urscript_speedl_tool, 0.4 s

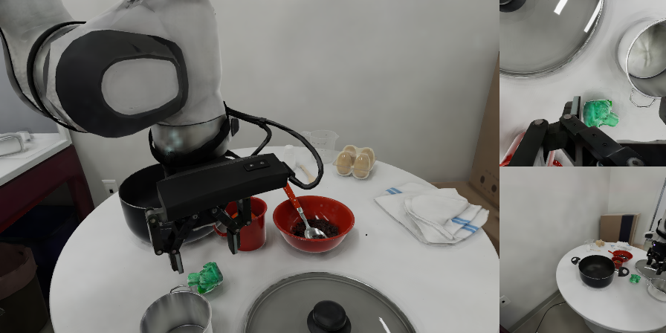R -81 309 366, -1 100 1, -90 0 -44, 73. Camera 429, -3 42 91, 100 6 0

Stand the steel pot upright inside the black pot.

speedl(in_tool([0.032, 0.008, 0.007, 0.02, 0.03, 0.00]), a=5)
rq_move(33)
